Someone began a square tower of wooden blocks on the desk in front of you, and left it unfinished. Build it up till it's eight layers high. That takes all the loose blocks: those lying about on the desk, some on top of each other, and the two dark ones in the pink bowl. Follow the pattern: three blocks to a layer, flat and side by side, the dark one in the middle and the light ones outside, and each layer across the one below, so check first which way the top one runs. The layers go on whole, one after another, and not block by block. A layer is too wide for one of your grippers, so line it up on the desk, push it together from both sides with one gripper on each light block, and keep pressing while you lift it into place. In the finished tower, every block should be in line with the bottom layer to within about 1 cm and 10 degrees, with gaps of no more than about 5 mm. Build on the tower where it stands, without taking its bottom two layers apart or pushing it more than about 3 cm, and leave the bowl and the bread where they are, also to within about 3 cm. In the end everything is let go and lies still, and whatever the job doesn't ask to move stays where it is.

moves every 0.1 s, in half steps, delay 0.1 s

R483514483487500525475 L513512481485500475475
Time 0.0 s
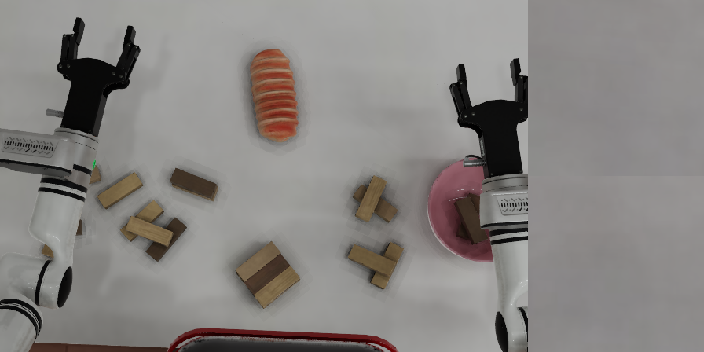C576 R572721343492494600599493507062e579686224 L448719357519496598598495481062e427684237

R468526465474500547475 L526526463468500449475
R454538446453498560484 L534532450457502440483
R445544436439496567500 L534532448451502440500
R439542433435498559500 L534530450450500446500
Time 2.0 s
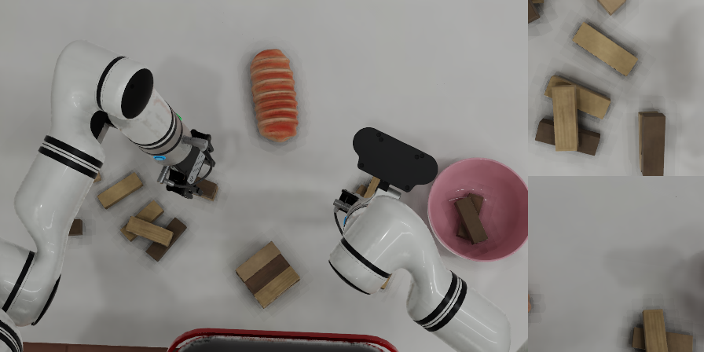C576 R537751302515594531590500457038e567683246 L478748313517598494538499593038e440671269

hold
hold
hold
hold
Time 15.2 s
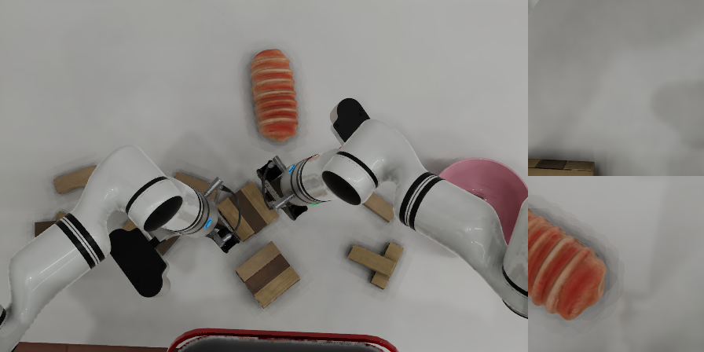C576 R501769310472595511559526424000e563665271 L486769298522597506439509578000e429677259

R498474492 L506474496
R501450482 L509450488e481486513
R505434474 L513432477e477482515
R512446447 L520444451
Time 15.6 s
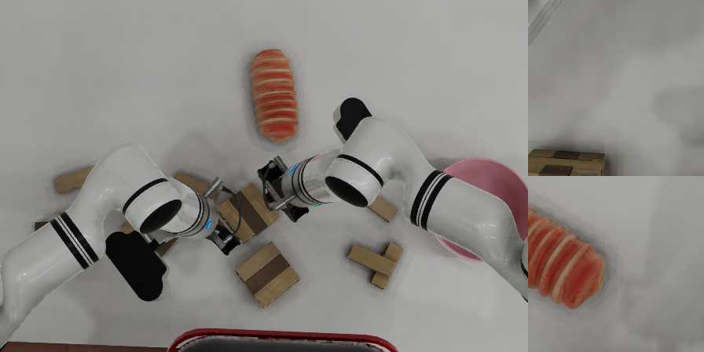C576 R502762308473596511558526423000e567664271 L486762296521598506437509577000e427676259

R521466425e560490491 L529462429
R524486409e555502482 L532484412
R524494411 L534492414
R517504429 L525502435
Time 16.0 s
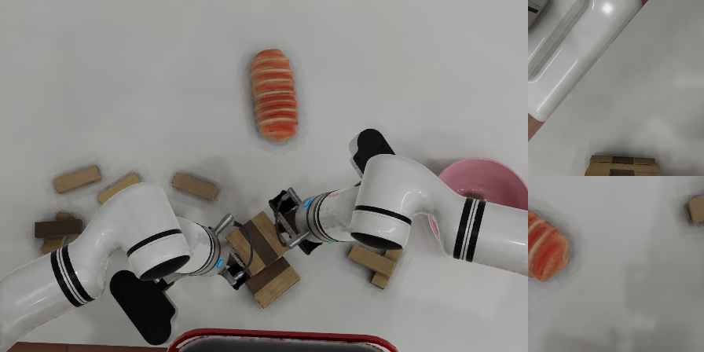C576 R507756292473596511559526423000e579663269 L491756280521598506438509578000e426677255

R510506452 L520504455
R503504478 L511502481e502500502
R500500490 L508498494e498496510
L504498506
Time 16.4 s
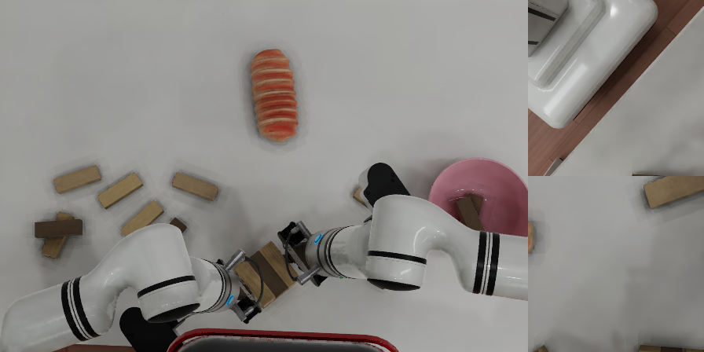C576 R508757286473596511559525424000e582665266 L493757273521598505439509578000e426679252

R496498498 L504498506
L504498506
R496498498 L504498506
R496498498 L502498504
R496498498 L502498504
R496504498 L504502506
R498508498 L504506506
R498510498 L504510506
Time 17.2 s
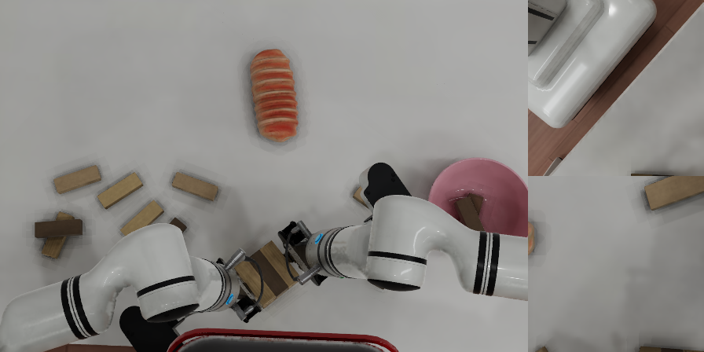C576 R509757286473596511559526424000e582665266 L493758274521598506439509578000e426679253

R496510498 L504510504e498494510
R498506502 L500504500e495492512
R502500504 L496498500
R510496508 L490496494
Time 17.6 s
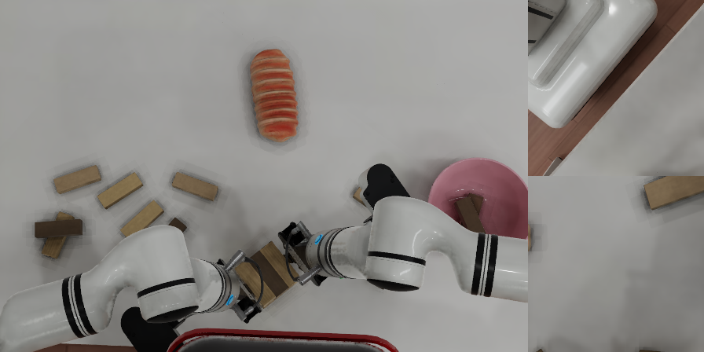C576 R508759286472595510560526424000e582665266 L493759274522597506439509579000e424678254

R517496513 L486494491
R535492514496526492537 L454494506502502502537
R551490512491550486537 L429496525502502502537
R554488508489560482529 L390492553506502502529
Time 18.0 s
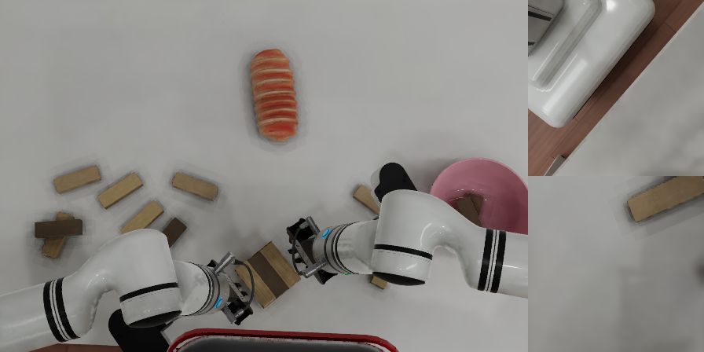C576 R513757287477597511546520413028e582665266 L487757275523597507440509580027e417674253

R552488508487566481509 L369486566510502498510
R550486510487566481500 L362486586512500499500
R550486510487566481500 L374486598512500497500
R552488508487568479500 L393486619512500497500
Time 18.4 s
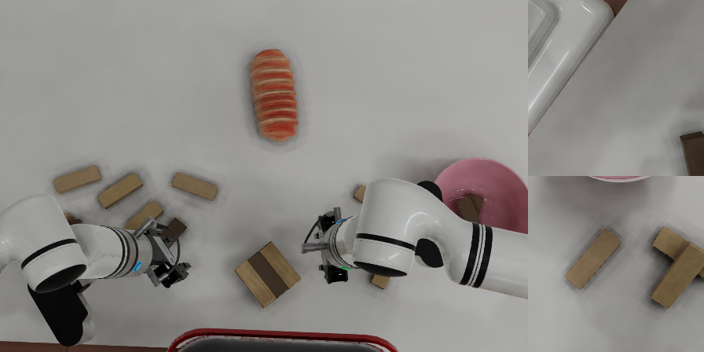C576 R523754287494600507501507400036e578667266 L464754291528595514444504583036e401663251

R552488508487568479500e468508503 L400488627510498500500
R552486506487560483500e476504503 L429488607508500500500
R552486506487556485500 L444492581506498500500
R534492506493532488500 L470498535e504500508
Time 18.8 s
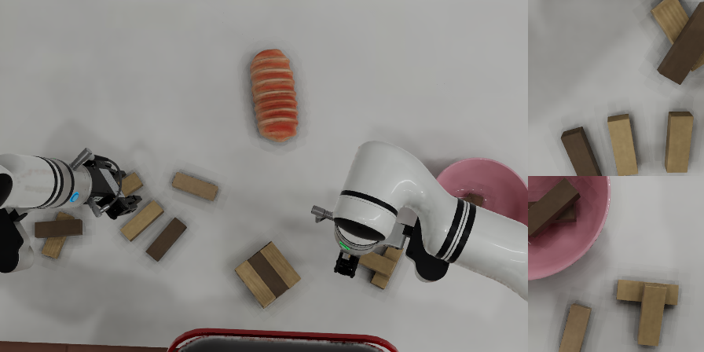C576 R531752287506600498462500407036e573668267 L451752311529594519445500584036e397656255

R516498505500510494500 L482500509
R508500504 L496504492
R510500506 L498504492
R510500506 L498504492
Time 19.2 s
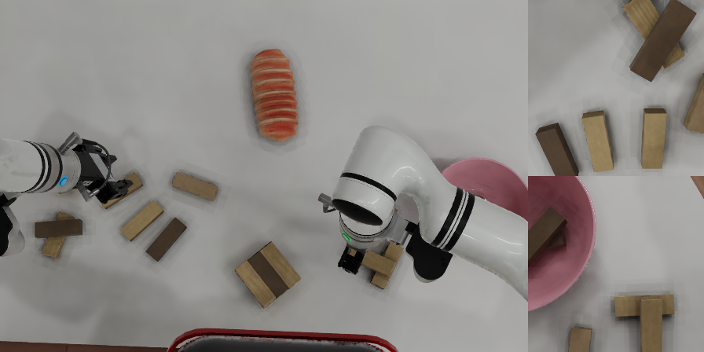C576 R533751287508600495454499411036e572667268 L448751315529593521444499583036e397656255

R510500506 L496504492
R508500506 L498504494
R506502504 L498502496
R504500502
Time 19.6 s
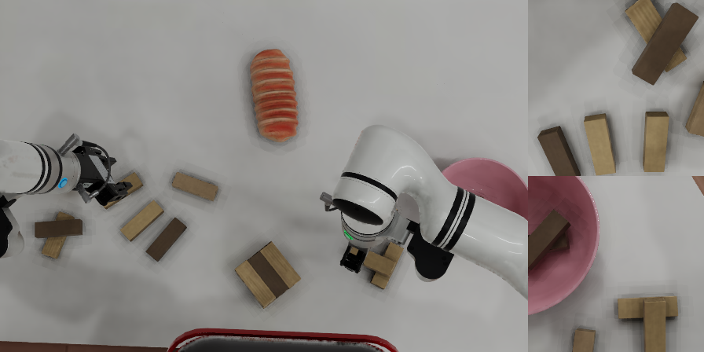C576 R534751288509599495454500411036e572667268 L448751314529594520444500583036e397656255

hold
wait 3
R510520494498502500500 L496522498
R522538489496502500500 L492546494
R529554485496502498500 L490566490
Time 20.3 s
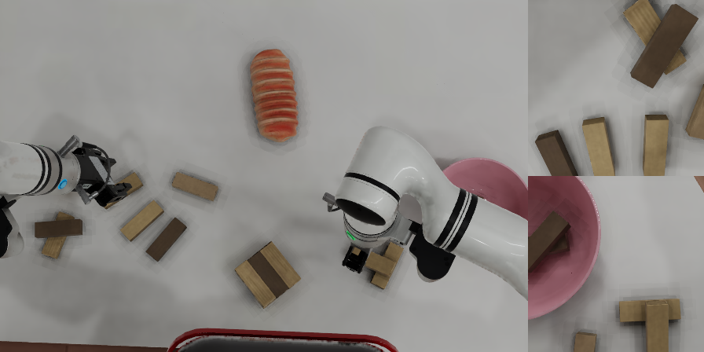C576 R535754287509599495454500411036e573668267 L447754314529594520445499583036e398657255

R525560487496504498500 L490572490
R514548489 L494554494
R504532496 L498534496
R498516498500500500478 L502514502500498500479
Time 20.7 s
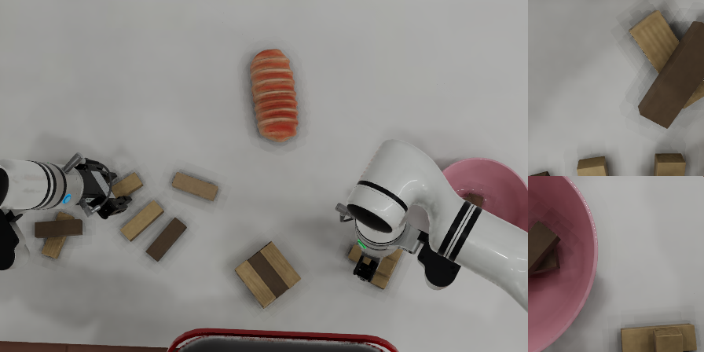C576 R539764285510599492452498412036e574671264 L445766313529594520444499583036e401662253

R498506498500500500478 L502506500498500500479
R498502498500498500486e502490510 L502500502500500500485
R498500500500500500494e503488512 L502500502500500500494
R498476500500500500479 L502476500500500500479
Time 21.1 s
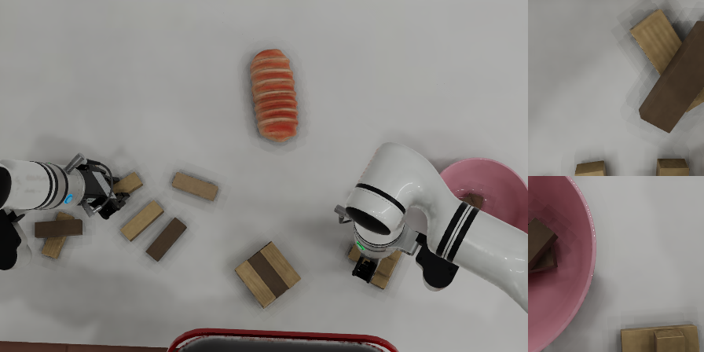C576 R539765285510599493452498412021e574670264 L446767313529594519444500583021e402662254

R500452500500500500479 L502452500500500500480
R498464502500498502480 L498464504502502500480
R498488502 L496488502
hold
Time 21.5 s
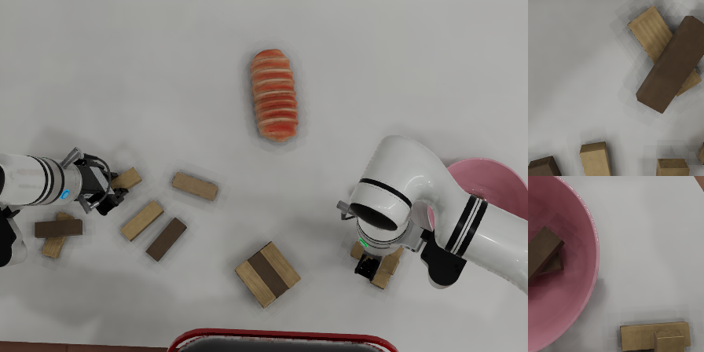C576 R539759285510599493452498412021e576668266 L446761313529594519445500583021e400660254

hold
hold
hold
hold
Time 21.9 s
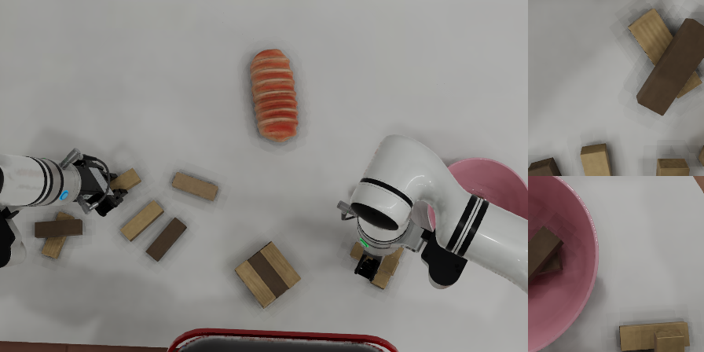C576 R539759285509599492452498412021e576668266 L446761313529594519445500583021e399660254

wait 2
R484500505500474506490
R470500509501446514490
R464500512501434518490
R468500509499432518490
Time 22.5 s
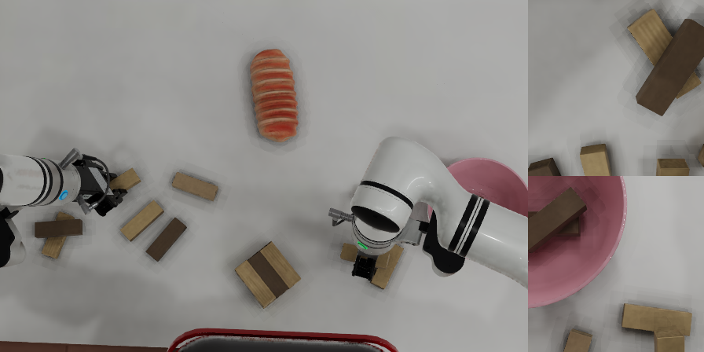C576 R534759286503600494484495401021e577666267 L446761313529594519445500583021e399660254

R468500509499432520490
R470502511501434520490
R472506511501436518490
R468508511499434518490
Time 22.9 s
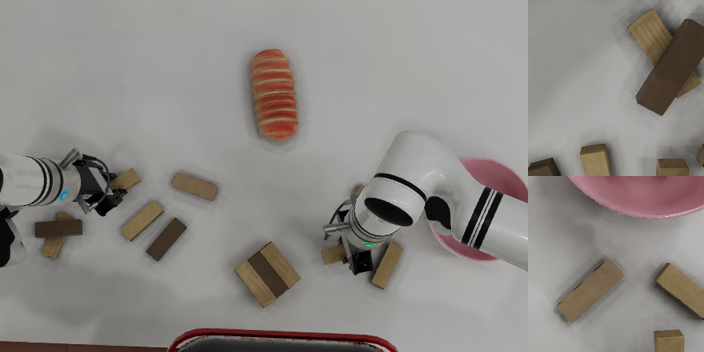C576 R527759288492599493535496407021e578664268 L446761313529594519445500583021e400660254

R476524511499448514490 L526498497
R484538509501464512490 L552498494500498500490
R494536498498482506505 L599498486500500500490
R500530498 L625496482
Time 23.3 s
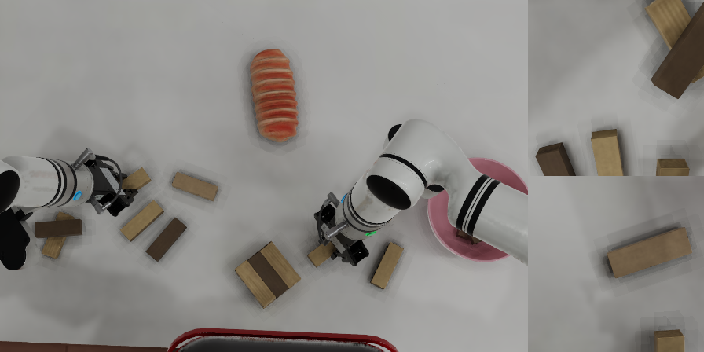C576 R523765290486598490562500421021e577664269 L454761312527594520441499581021e403663256

R500518498500502500514 L645494480500502498490
R500508496500502500507 L641494480
R500500496 L639496478500502500490
R500498498 L639496480500500500490
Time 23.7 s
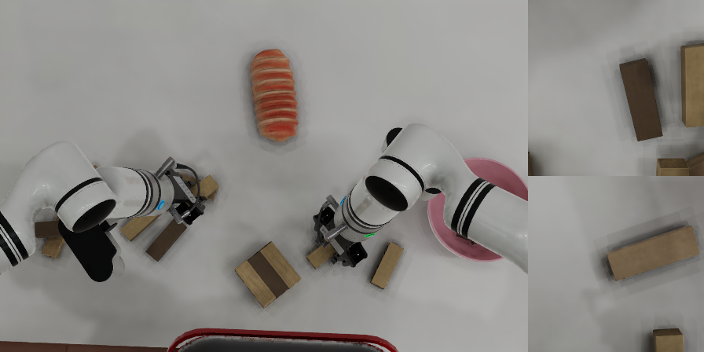C576 R523767289486598489561500421028e576665269 L482760309528594521440500580021e418669261

R508472504500494500500 L639498480
R517448511500488500500 L637498480500500502490
R550436536502460500509 L605518483
R580434554502436500509 L579538486
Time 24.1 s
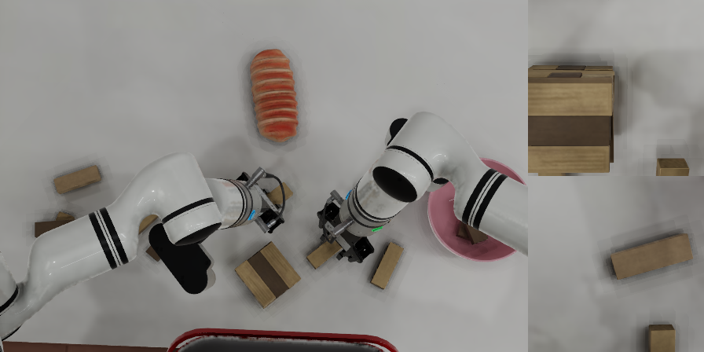C576 R527758291487598487573501432030e579660271 L508760305528594521439501579021e436673265

R606442551502432498506 L530544495500498502505
R609452531500432498500 L512532495
R614464507500430500500 L498518498500500502514e503488514
R616468497500430500500 L500508498500502500506e499482522
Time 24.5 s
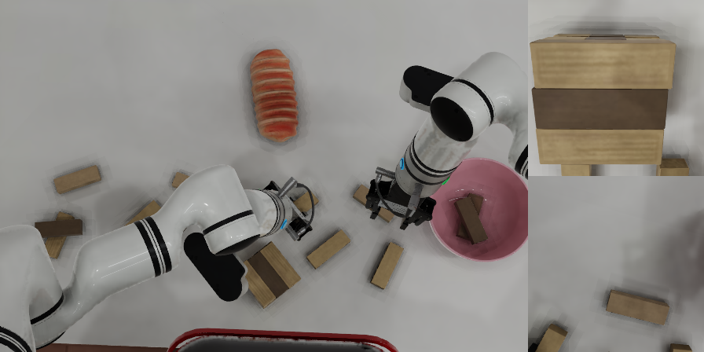C576 R546749298494599484596501473036e586651273 L512766304527594521438500578022e443675265

R621470485500430498500 L500498502
R621470483500430500500 L496496502
R601476483500448500500 L500480500
R578482489500468498500 L498468500e493478522
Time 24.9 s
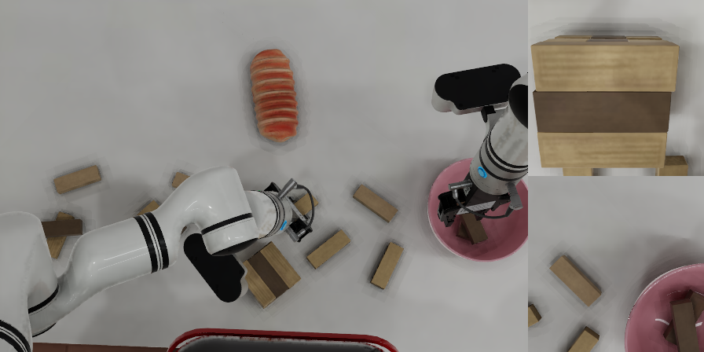C576 R572742296503599484596501528036e598644269 L512765304528594521438501579028e442672268

R536492492500484500500 L500462502e491474526
R512498495 L500464502
L500480500
L500492500
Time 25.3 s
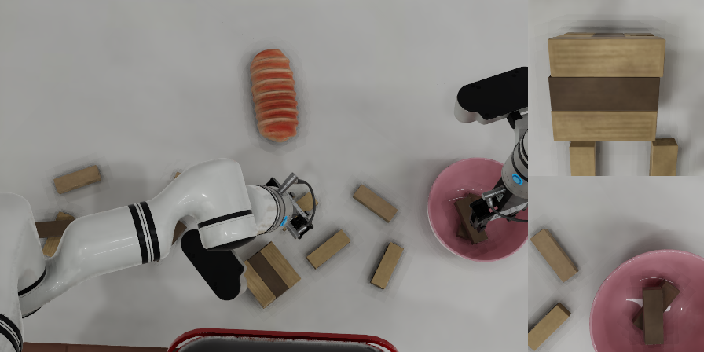C576 R576741295504599484594501534036e602642267 L512759304528594521439500579028e440669271

hold
hold
hold
R498530506 L490502510506534506473
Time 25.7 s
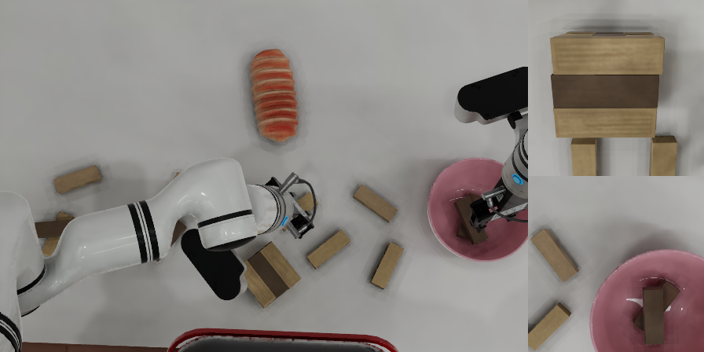C576 R576741295504599484594501534036e601644267 L512759304528594521439500579028e440667272

R495558512 L485504523514568509473
R495584514498502498500 L477506533519580511484
R495594516 L481506529518582509500
R496572510 L483506527516582509500
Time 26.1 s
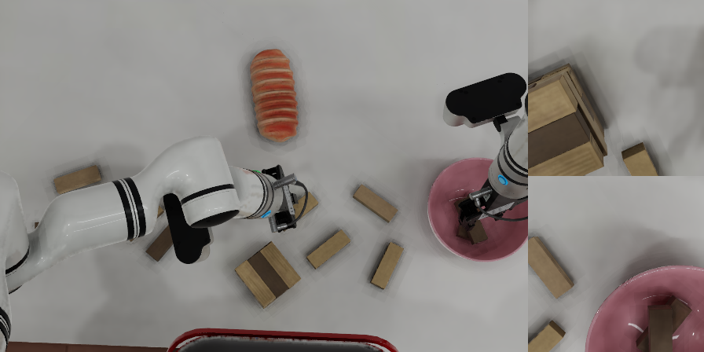C576 R575753298504599484594502535036e596649268 L510759307531594516484489598000e438663276

R498544502 L479506527516580509500
R502518502500500498479 L481504529518580509500
R500506500500500498479 L481506529518578509500
R502500502500500498486 L481506529516576509500
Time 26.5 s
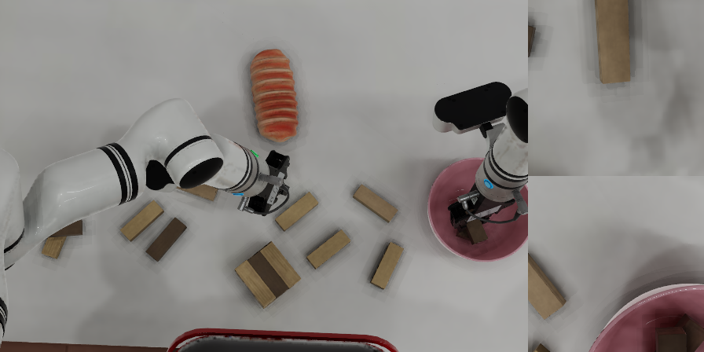C576 R575761298504599484594501533025e591654269 L506760312532594508546477586000e439658280

R500500502500498500494 L483506525514574509500
R500468502500498500479 L491504514506540506500
R500436500500500500479 L498502504500506502500
R500452504500498500480
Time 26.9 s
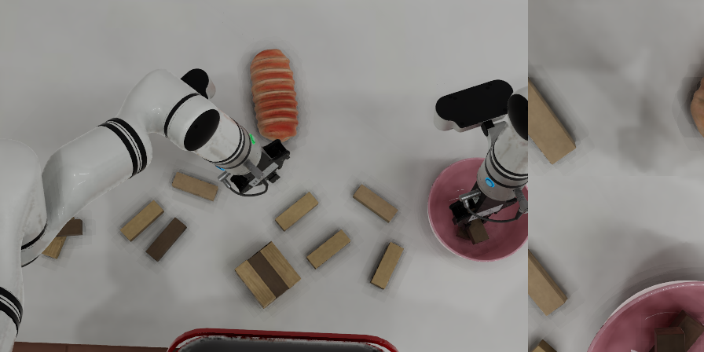C576 R575758298505599483594501533021e592653269 L503761316530595503576474560000e444657281

R500484502
hold
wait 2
R492470498500508500490
R486440499500516500490
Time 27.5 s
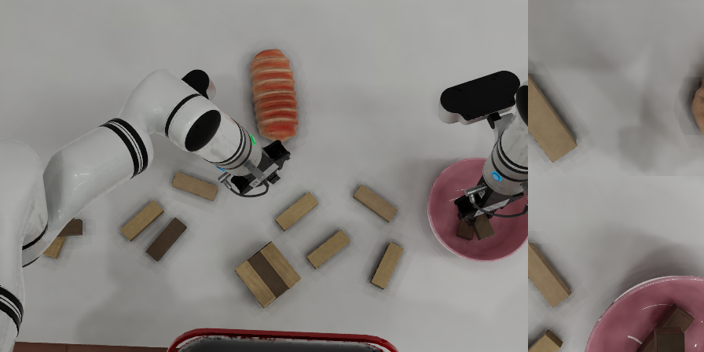C576 R574752298504598483595501531021e594649270 L504761316529596503576475560000e444657281

R432448501500536500490
R380470497500556498490
R344488493500562502490
R346496495502568502490
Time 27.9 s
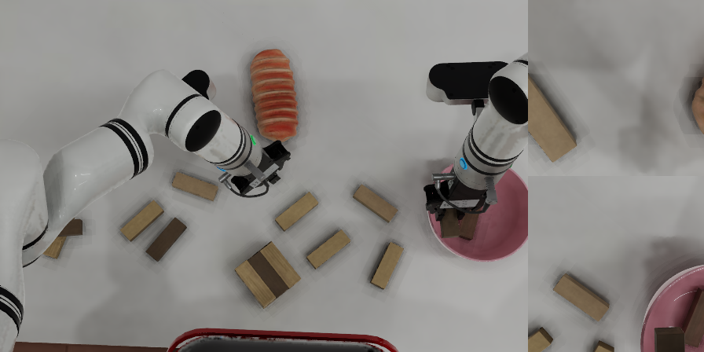C576 R558745298500598482600500499021e591648273 L504761316529596503576475560000e444657281

R350500495500572500490
R346500495500570500490
R366536496502568500490
R388572495502566500490
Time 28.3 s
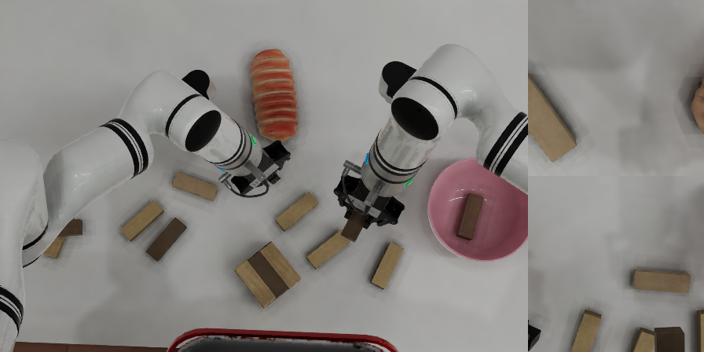C576 R528745297491598485584500446021e577653276 L504761316529596503576475560000e444657281

R442598495500550500490
R480604497500536500490
R508578500500522498505
R504546496500506500500
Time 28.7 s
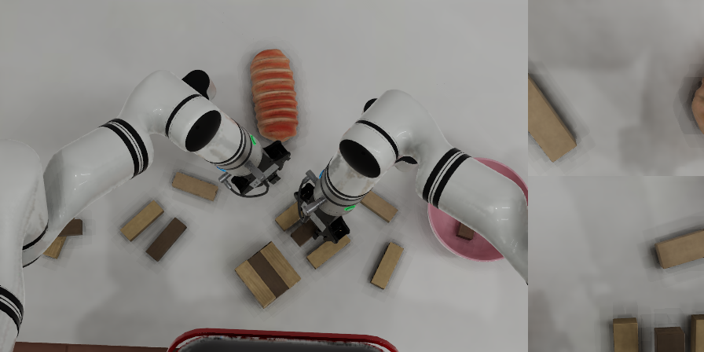C576 R517765296486598489561500421021e567662273 L504761316529596503576475560000e444657281

R500520502500500500514
R502508500500500500506
R500498502
R500496500
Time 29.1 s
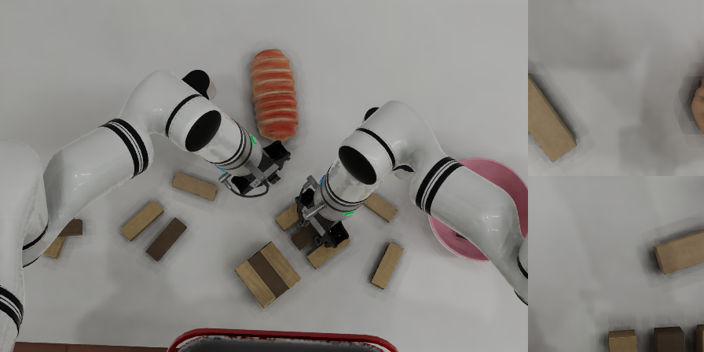C576 R517767296486598489561500421028e566664272 L504761316529596503576475560000e444657281

R506478496498514500500
R510462492496526500500e536482506
R517472485494558500473e558496491
R523488475490588502473
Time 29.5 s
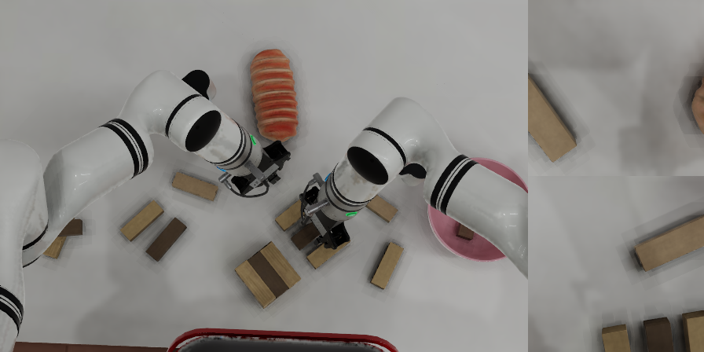C576 R518762295483598490540498408015e573664270 L504761316529596503576475560000e444657281

R525500471488598505485
R523502475488598505500
R519504475488598507500
R521504473490598504500
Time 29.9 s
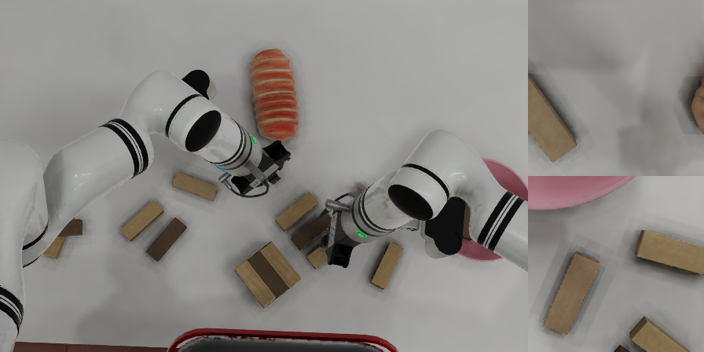C576 R523762289475597497467489406000e584669260 L504761316529596503576475560000e444657281

R523512471490594504500 L519510477
R521518471490586504500 L536520452
R513528479494548502500 L530532457
R502536490498512502500e489522468 L509542484
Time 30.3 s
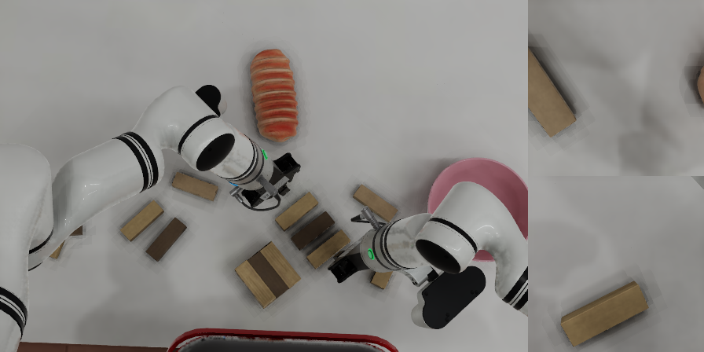C576 R527766284474596505422482439000e588675249 L509765310530595503577474559000e446659279

R494524506e484512491 L500528494
R491510512 L509510484
R485500521 L515500481
R483500521 L515502481e506490506
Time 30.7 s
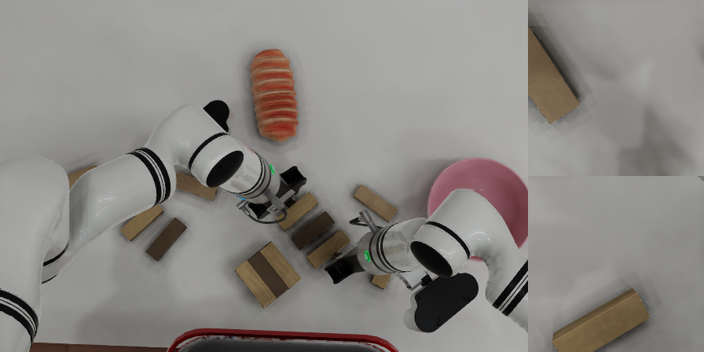C576 R526769286474596505422482440000e585677247 L510768308529596503576475560000e448661278

R485500517 L513500483e506490508
R489500515 L508500490
R494500508
R496498506
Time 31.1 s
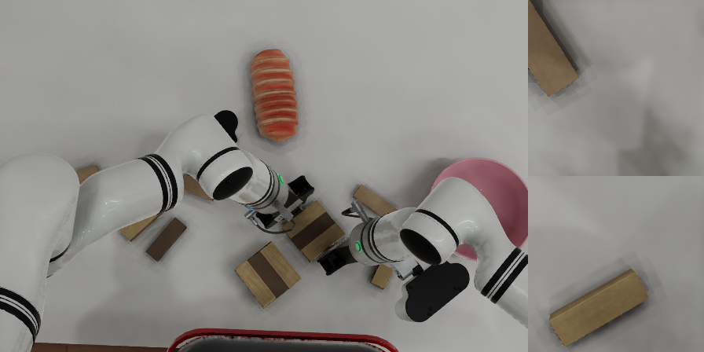C576 R524769288474596505422482440000e583677250 L512769305529596503576475560000e449660279

R496498504
R496498504
R496498504
R496498504
R496498502
R496498502
R496498502
R496498502
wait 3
R498484502 L502484498
R498470504 L504470496
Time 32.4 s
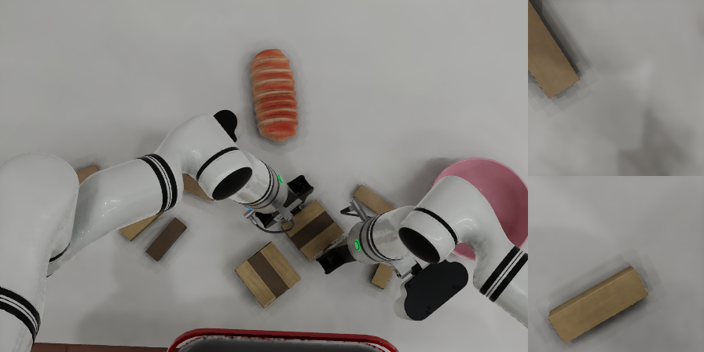C576 R523768288474596505422482440000e583677250 L512768305529596503576475561000e447658280

R496442502 L502442494
R494422498 L500422492
R469432475 L475432469
R448452452 L454452446
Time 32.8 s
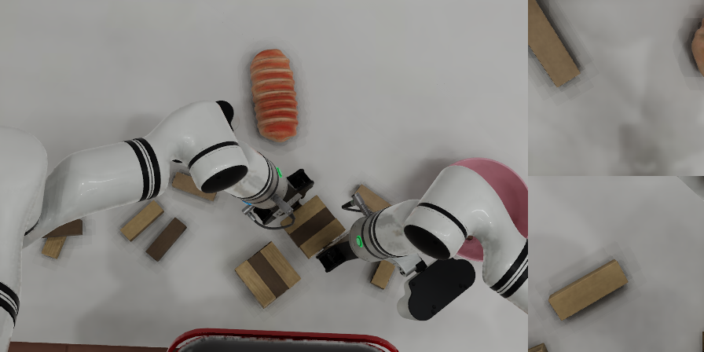C576 R521755287474596505421482441000e584676251 L510755304529596504575474561000e440652283

R433476435 L437480427
R431492433 L435494425
R448504446 L451504438e435520473
R462508462 L468508455500504498500e451528470
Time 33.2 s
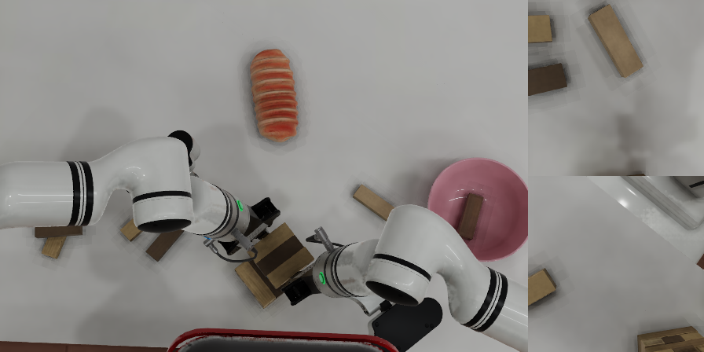C576 R508753274473596505422481440000e579679250 L497753291528596504576475560000e427649282

R485506487 L489504478
R496502496e500496508 L499500488
R504502504e504494510 L508498496
R502502504 L506498498
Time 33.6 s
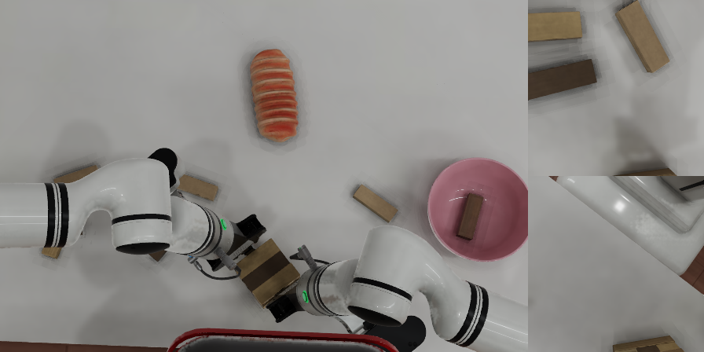C576 R506753272474596505422481440000e576680250 L495753288529596504577475559000e423651279

R500500504 L506498498
R500500504 L506498498
R502500504 L506498498
R502500504 L506498498
R502506504 L506504498
R504512506502498500500 L508510498
R506516504 L508514496
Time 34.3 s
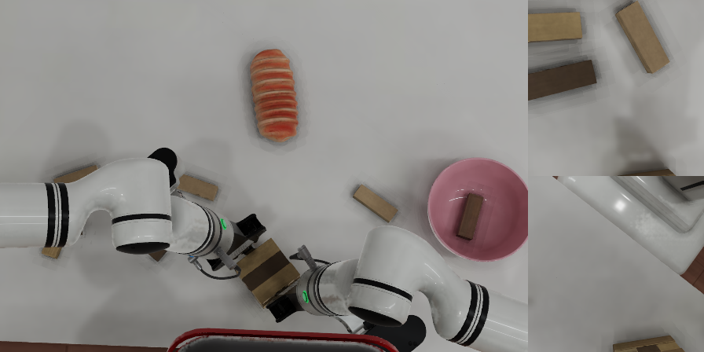C576 R506754272473596505423482439000e577679250 L495754289528596504576475559000e423651279

R506516504 L508512496
R508508502e511488514 L504506500e495518488
R510504498e515486517 L502502504e491516488
R514498491 L496498510
